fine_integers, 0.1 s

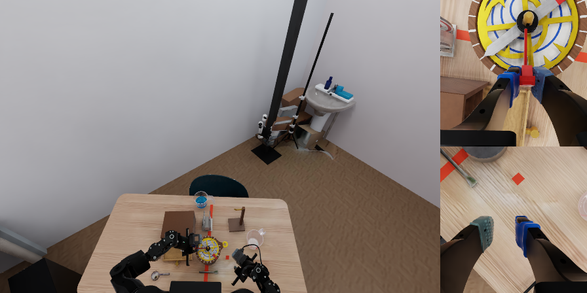R 194 -158 145, 35 35 -87, 73 -69 2, 24. L 268 51 142, 11 -51 -85, -99 -15 -4, 12. Camera -54 -70 1204, 71 1 -71, 2 -100 1
19412,-15798,14519,-26278,-11400,-7088,2365,26807,5148,14193,20677,-18035,6227,1250

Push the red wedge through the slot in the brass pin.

19423,-15774,14538,-26274,-11405,-7095,2440,26598,4924,14194,20605,-18003,6042,0
